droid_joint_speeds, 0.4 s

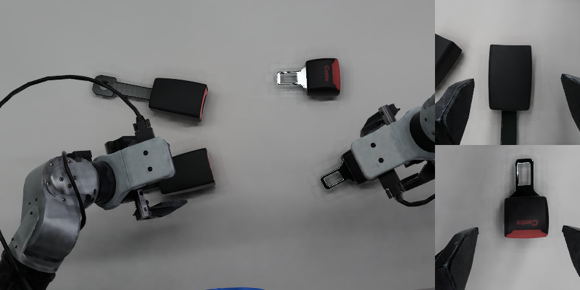R joints -35 -68 40 11 4 -13 78, 232 -217 61, -12 33 -94, 95 32 -1, 71. L joints -21 42 -20 -23 -2 43 -66, 240 56 62, 12 -71 -70, -98 -18 1, 71. Camera 88 10 964, 20 -2 -98, -10 -100 0

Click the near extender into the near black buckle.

[-0.14, 0.08, 0.12, 0.10, -0.05, -0.04, 0.06, 0.14, -0.06, -0.04, -0.07, 0.08, 0.02, -0.04, 0.00, 0.14]
